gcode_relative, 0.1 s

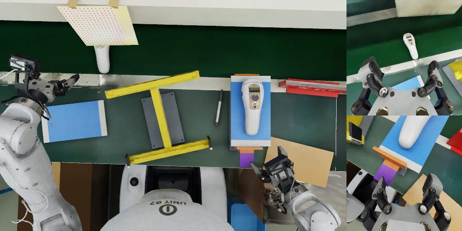R 183 -321 99, 67 38 -64, 49 -87 0, 103. L 459 350 214, 80 -21 -56, -25 -97 1, 120. Camera 298 -12 962, 3 1 -100, 0 -100 -1

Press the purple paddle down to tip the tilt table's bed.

T1 G91 G1 X0.7 Y0.2 Z-6.0 A0.0 B0.0 C0.0 S103.6
